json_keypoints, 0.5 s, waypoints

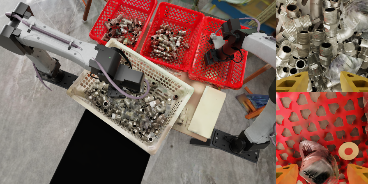R 367 -247 27, 11 6 -99, 55 -83 1, 55. L 27 111 124, 2 -4 -100, -94 -34 -1, 35. Camera -127 -21 769, 26 9 -96, 36 -93 1
{"right": {"points": [354.1, -254.0, 145.7, 346.3, -215.7, 26.2, 387.8, -278.1, 27.0]}, "left": {"points": [24.0, 116.3, 244.2, 1.2, 101.7, 124.1, 52.5, 120.4, 124.5]}}

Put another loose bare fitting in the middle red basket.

{"right": {"points": [351.3, -255.5, 172.4, 342.4, -217.2, 52.9, 384.3, -279.8, 53.5]}, "left": {"points": [23.2, 114.4, 222.9, 0.3, 98.0, 103.1, 52.0, 117.0, 103.2]}}
